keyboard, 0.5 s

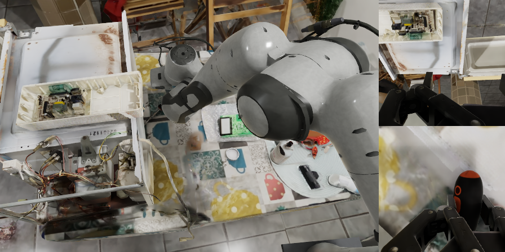R -30 882 576, -10 97 24, 76 23 -61, 37. L -416 322 251, -3 87 49, -100 2 -9, 89. Camera 904, 4 89 45, 100 -4 0

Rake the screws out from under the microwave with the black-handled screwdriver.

R> a17 f1 s21 k4 q1 j3 x37
